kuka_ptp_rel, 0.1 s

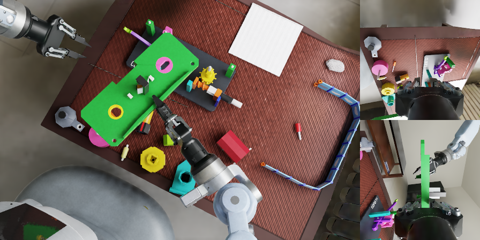R joints -62 40 -2 103 -54 32 20, 401 -37 232, 44 90 1, 9 -6 99, 19. L joints -69 -37 129 -109 126 -1 -25, 437 174 206, 20 -50 -84, 97 2 23, 27. Camera 266 -169 1118, 13 7 -99, 45 -89 0

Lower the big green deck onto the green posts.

R: PTP_REL {A1 1.57, A2 0.57, A3 -1.18, A4 -3.85, A5 -6.18, A6 2.61, A7 4.97}
R: GRIP(0.0)
L: PTP_REL {A1 0.06, A2 -2.98, A3 -2.41, A4 0.05, A5 -3.01, A6 -1.30, A7 -2.00}
L: GRIP(27.8)
